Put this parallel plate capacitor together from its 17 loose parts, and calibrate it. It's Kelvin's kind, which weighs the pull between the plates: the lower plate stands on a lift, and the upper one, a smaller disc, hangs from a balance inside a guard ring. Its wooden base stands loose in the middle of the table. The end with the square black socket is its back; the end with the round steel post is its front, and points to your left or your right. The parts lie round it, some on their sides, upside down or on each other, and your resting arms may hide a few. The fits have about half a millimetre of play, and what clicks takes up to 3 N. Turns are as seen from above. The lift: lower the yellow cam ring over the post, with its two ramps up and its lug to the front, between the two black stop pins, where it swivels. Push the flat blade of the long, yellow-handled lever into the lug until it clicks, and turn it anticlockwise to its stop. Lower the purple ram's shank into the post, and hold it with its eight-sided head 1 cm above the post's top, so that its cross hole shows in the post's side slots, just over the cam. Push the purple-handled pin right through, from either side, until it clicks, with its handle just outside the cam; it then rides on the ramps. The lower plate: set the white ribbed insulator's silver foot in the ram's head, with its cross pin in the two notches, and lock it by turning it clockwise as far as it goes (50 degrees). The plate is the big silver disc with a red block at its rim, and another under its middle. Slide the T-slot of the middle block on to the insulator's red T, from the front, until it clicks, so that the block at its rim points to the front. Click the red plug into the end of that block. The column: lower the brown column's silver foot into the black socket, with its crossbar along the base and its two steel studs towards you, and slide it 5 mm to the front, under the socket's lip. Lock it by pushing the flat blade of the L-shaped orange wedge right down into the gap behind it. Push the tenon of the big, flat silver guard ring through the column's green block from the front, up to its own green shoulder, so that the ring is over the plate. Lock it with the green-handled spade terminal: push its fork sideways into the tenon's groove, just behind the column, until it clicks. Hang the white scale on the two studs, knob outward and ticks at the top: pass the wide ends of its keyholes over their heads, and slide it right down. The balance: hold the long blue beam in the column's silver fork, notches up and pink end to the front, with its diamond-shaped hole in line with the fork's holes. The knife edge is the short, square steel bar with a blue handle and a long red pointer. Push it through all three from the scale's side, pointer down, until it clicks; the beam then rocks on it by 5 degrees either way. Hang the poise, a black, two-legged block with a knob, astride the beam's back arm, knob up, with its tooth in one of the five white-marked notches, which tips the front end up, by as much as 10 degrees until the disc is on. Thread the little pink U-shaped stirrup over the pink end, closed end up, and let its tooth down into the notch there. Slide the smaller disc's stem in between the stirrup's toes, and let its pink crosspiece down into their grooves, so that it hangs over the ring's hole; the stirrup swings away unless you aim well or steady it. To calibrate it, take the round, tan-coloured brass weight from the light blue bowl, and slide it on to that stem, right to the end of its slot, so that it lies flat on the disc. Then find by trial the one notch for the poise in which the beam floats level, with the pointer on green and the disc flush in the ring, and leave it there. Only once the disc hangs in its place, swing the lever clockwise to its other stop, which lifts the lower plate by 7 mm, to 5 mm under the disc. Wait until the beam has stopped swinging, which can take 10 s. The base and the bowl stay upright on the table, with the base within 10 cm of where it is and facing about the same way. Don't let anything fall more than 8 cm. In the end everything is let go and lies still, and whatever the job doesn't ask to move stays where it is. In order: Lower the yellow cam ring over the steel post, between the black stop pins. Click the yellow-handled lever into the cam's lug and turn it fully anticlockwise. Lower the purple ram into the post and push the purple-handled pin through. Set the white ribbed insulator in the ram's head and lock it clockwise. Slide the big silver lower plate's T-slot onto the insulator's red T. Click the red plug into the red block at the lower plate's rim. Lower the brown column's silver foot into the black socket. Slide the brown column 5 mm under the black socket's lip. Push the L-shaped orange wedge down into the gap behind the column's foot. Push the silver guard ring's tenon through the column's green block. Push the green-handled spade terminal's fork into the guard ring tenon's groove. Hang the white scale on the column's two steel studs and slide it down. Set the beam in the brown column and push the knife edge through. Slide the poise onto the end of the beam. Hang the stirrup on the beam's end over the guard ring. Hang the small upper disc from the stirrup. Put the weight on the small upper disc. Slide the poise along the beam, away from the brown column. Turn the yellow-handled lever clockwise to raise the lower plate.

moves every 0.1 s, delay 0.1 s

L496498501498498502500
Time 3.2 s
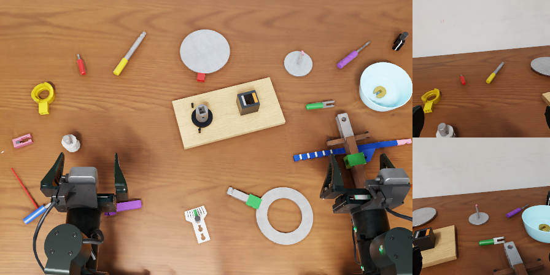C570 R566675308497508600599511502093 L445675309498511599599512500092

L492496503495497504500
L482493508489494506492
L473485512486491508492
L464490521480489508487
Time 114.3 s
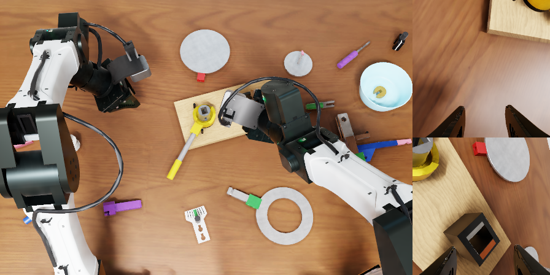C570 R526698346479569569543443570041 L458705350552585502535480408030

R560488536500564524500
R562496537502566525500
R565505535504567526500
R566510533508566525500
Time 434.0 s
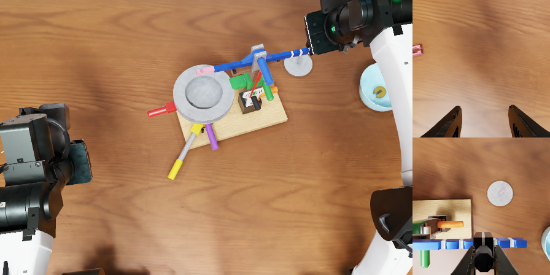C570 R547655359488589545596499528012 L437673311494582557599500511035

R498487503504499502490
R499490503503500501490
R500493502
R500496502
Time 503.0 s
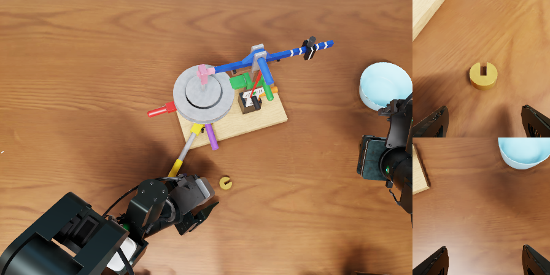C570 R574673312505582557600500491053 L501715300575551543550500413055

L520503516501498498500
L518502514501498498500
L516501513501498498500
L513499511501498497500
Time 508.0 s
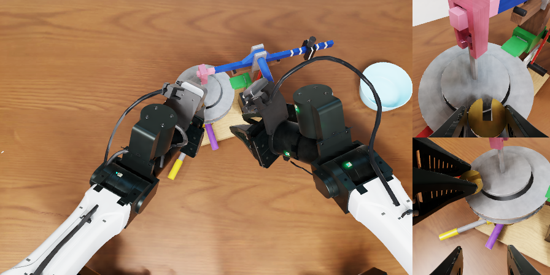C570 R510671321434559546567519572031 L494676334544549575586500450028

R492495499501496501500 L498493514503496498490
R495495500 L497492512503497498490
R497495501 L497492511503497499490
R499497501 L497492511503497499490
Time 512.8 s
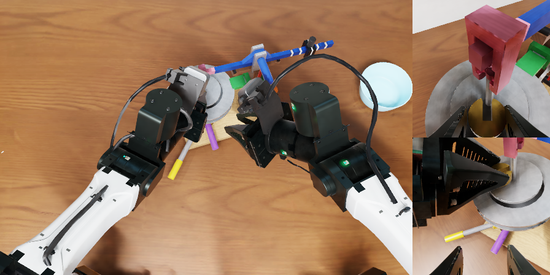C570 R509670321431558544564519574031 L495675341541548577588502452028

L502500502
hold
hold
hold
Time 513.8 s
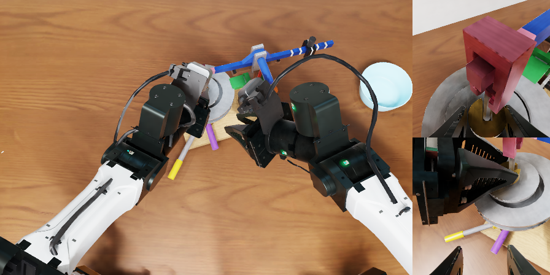C570 R509670321431558544564519574031 L496676344541548578588502452028

L504499505
L504500504499500498490
L504500502
L502500501
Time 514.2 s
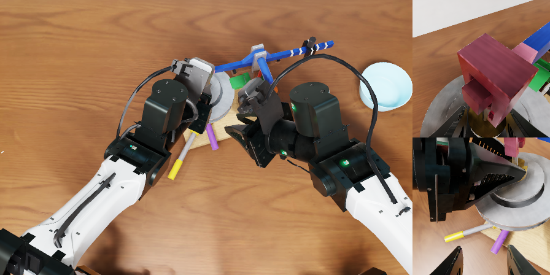C570 R509670321431558544564519574031 L497675345541548578588502452028

hold
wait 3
L501502500
L501504499500500500490
L500506498
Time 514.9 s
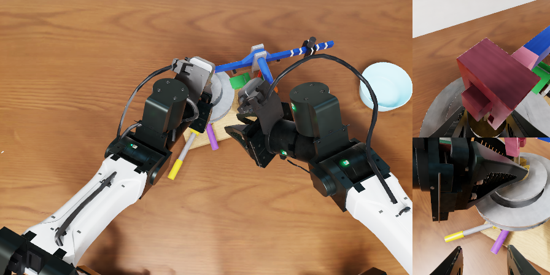C570 R509670321431558544564519574031 L497675346541547578588502452028

L500508497499500500490
L499509497
L499511496
L499511495
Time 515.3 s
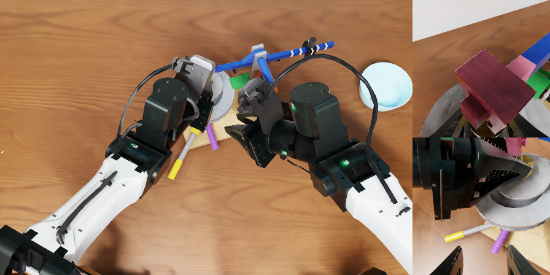C570 R509670321431558544564519574031 L498675346542546578588502452028

L499511495
L498511495497500501490
L498511495497500501490
L499510495
L499510495
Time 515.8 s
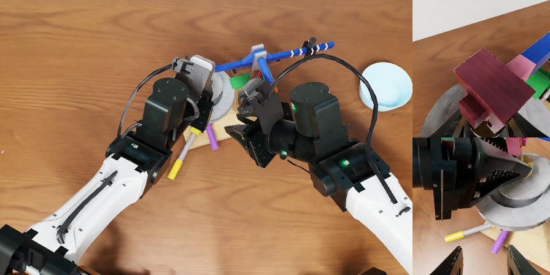C570 R509670321431558544564519574031 L497676346542547578588501452028

L499507496
L500505498
L500502499
hold
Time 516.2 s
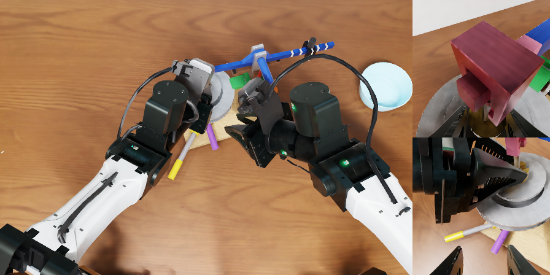C570 R509670321431558544564519574031 L497677345541548578588501453028

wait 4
L500500500500500500514
L500500499500500500509
L500500500500500500507
hold
hold
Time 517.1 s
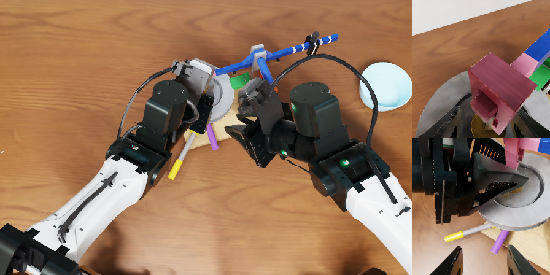C570 R509670321431558544564519574031 L497677345541548578588501453037

hold
hold
hold
hold
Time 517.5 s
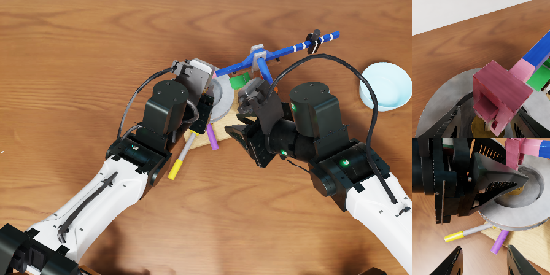C570 R509670321431558544564519574031 L497677345541548578588501453037

hold
hold
hold
hold
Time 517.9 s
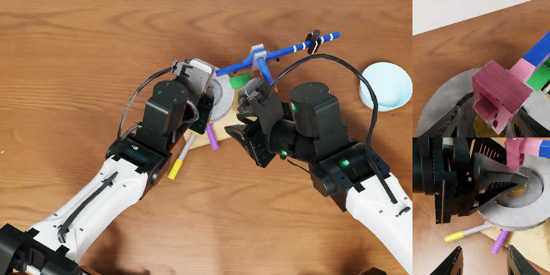C570 R509670321431558544564519574031 L497677345541548578588501453037

hold
hold
hold
hold
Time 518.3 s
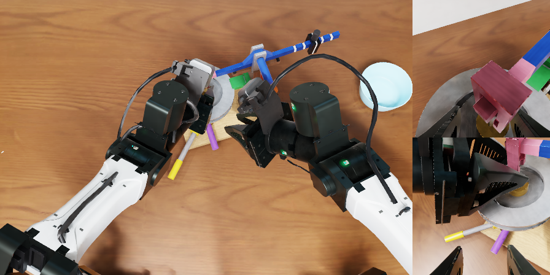C570 R509670321431558544564519574031 L497677345541548578588501453037

hold
hold
hold
hold
hold
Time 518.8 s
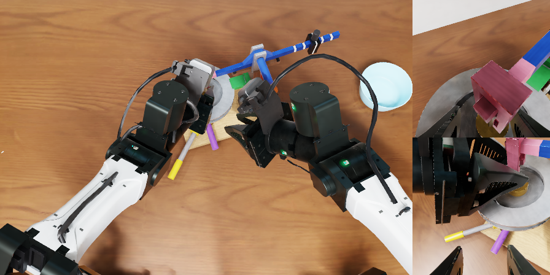C570 R509670321431558544564519574031 L497677345541548578588501453037

hold
hold
hold
hold
hold
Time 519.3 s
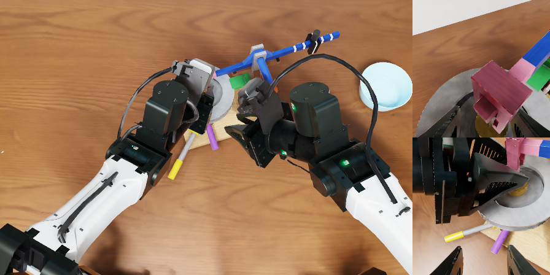C570 R509670321431558544564519574031 L497677345541548578588501453037

hold
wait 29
R504493501500502500500 L499498498
R509486502500504499500 L498497497
R517469506502508499500 L497493492
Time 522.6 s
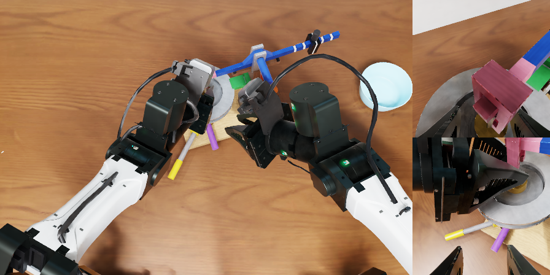C570 R509670320433560543565520574031 L497677345541548577588501453037

R525453511505511499500 L496488488502500499500
R535443520508516497504 L490480484503499499500
R542443526508519496500 L484475483504499499500
R548452535507521493505 L473475481502497501500
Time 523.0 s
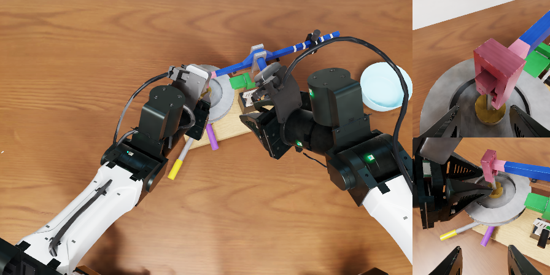C570 R520653326444561555577513563035 L493675339540550577588501453037

R552461541506523492500 L464478479500496503500
R554476548503524490505 L447482479497491505500
R556490550499524489500 L437484479495488506500
R553501545497522489500 L430488478492484506500
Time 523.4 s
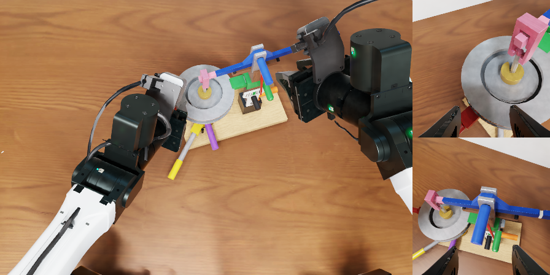C570 R535645339462564567589506545040 L478672332530559575593502462037

R550505539496519490500 L427488478490481505500
R537505527497514493500 L429487475489478503500
R527504520498509495500 L431483474491476501500
R516502511499505497500 L441483472492477499500
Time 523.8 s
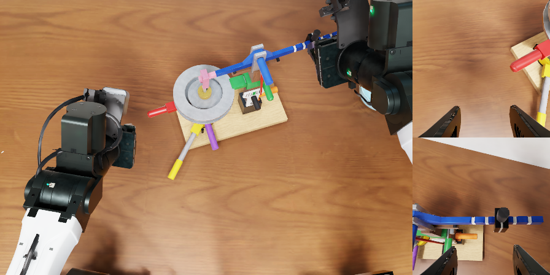C570 R547647349478569568595501530040 L452676320507576564599502487037

R510500506500503498500 L449485472493478498500
R506500503 L465485479497484498500
R505500502 L477486486500488499500
R504500502 L489485495502494499500
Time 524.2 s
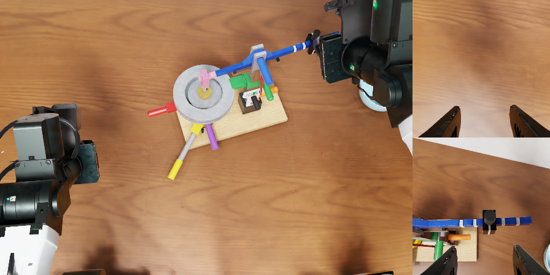C570 R548647350480570569596500528040 L438676310495584554600501508037

R504500502 L494485500504497500500
R504500502 L497484504505498500500
R503501502 L498485504505499500500
R501501501 L498485504505499500500
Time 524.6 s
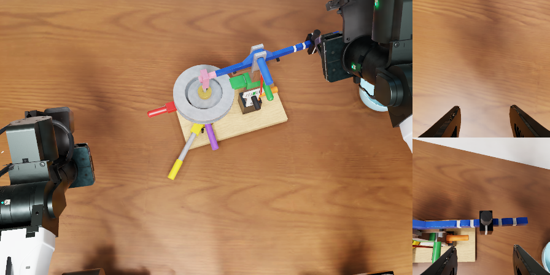C570 R549647350481570569596499527040 L437676310494584554599500510037

L498485504505499500500
L499488503504499500500
L499493501
L500497500
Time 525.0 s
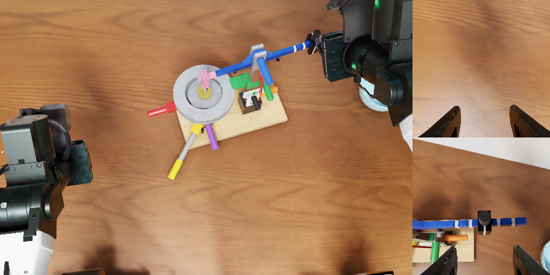C570 R549647350481570569596499527040 L437673311494582557599500511037

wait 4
R499504504
R498508508
R496514513
R495518516499499501500
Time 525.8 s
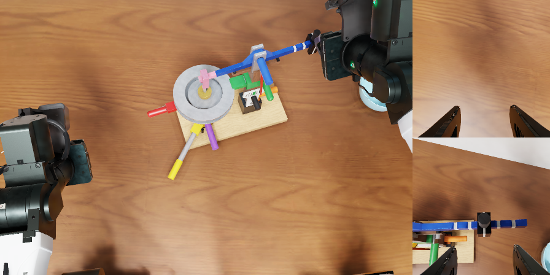C570 R549648353481569569596499527040 L437672310494582557599500512037

R495521515
R495521513
R495518510
R495516508
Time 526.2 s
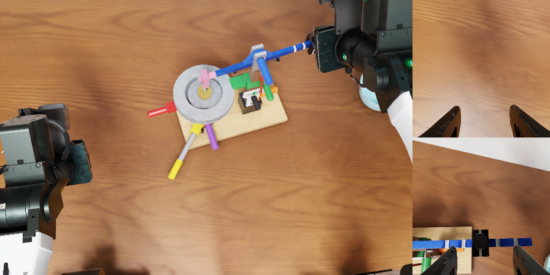C570 R548652358481570569596499527040 L437672310494582557599500512037

R496515505
R496515503
R496513501
R496511500
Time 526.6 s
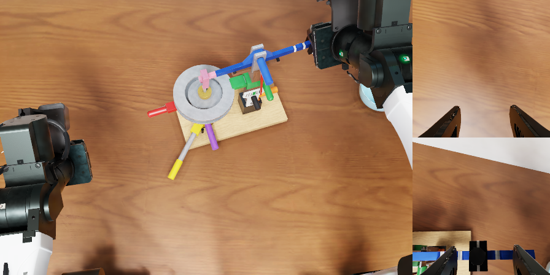C570 R548654360481569569596499527040 L437672310494582557599500512037

R496511499
R496510498
R496509498
R496510498
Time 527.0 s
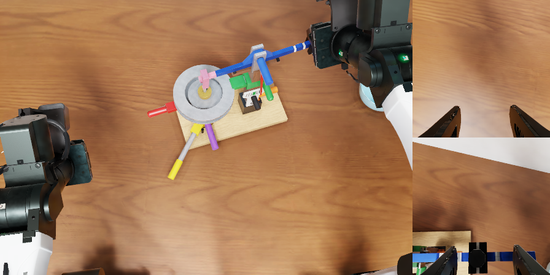C570 R548654360481569570596499527040 L437672310494582557599500512037

R497510498
R498507498
R499504499
R499502499
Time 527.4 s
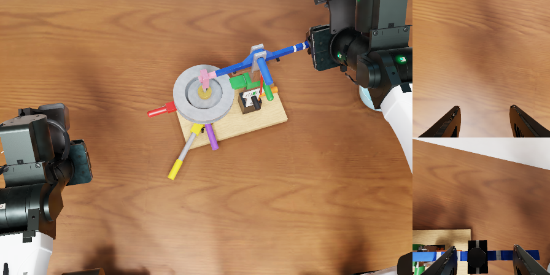C570 R548656360481570568596499527040 L437672310494582557599500512037

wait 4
R497499499500499501500
R494499499500498500500
R495498499
R495498499
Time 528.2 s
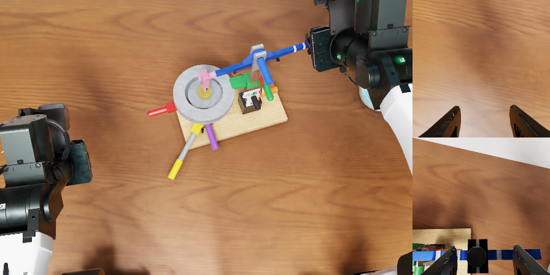C570 R548657360481571568596499527040 L437672310494582557599500512037

R496498500
R497498500
R497498500
R497498500
R497498500
R498498500
R499498500
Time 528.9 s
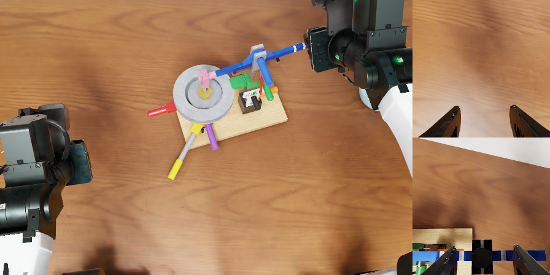C570 R547657359480571568596500528040 L437672310494582557599500512037

R499497500
R499497500
R500497500
R500497501
R500497501
R500497501501500500460
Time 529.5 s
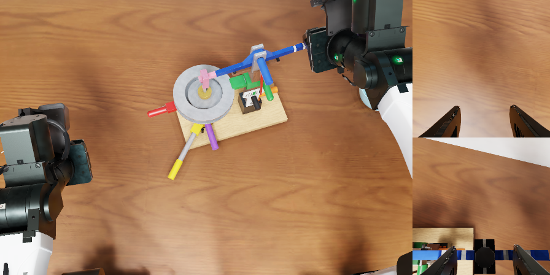C570 R547657359480571568596500528040 L437672310494582557599500512037

R500498501501500500460
R500499500501500500485
R500499500501500500489
R500499500500500500489
